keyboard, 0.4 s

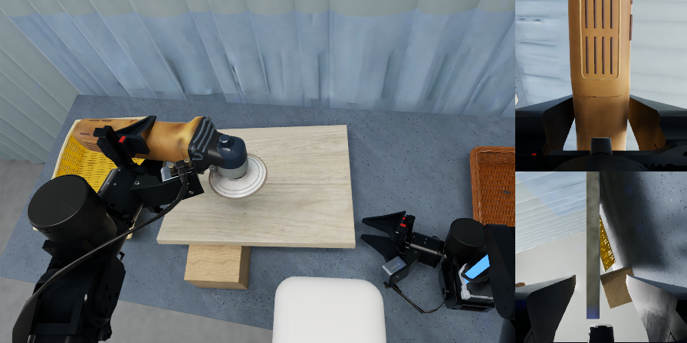R 101 785 234, -89 13 43, -2 95 -31, 57. L -225 429 286, 21 21 95, 3 -98 21, 49. Camera 881, -15 88 44, 99 17 0

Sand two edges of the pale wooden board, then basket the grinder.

R> x1 L> d1 r40 s5 i8 l1 x43
